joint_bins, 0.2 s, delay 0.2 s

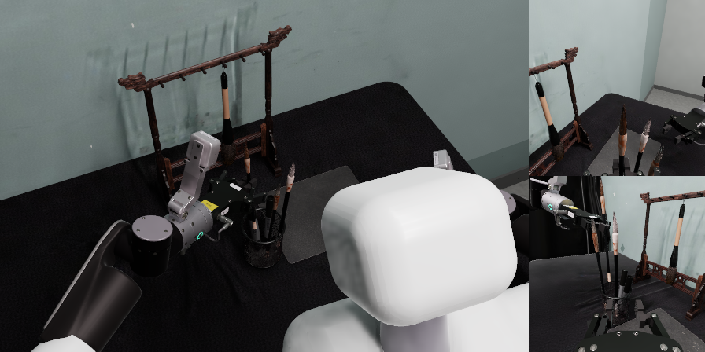R joints 3 52 -24 -86 53 -21 52, 418 -177 171, 44 90 4, 90 -44 0, 29. L joints -45 58 56 -113 -65 21 -7, 469 20 260, 51 -80 -33, -84 -54 1, 6. Camera -249 264 1179, 60 -23 -76, -36 -93 -1

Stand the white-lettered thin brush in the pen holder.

128 128 128 128 128 128 128 112 135 126 134 135 136 117 126 0
